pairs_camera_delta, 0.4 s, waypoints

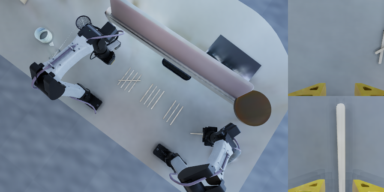R 358 224 915, 2 10 99, -8 99 -10, 22. L -196 -199 839, 0 13 99, 81 59 -8, 23. Camera 964, -1 -12 -99

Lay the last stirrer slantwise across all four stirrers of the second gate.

R: position x=-11 y=+5 z=+15 rotation rx=-0.7 ry=-1.3 rz=-0.6 grip=+1 | L: position x=+0 y=+0 z=+0 rotation rx=-0.2 ry=-0.2 rz=-0.1 grip=+1
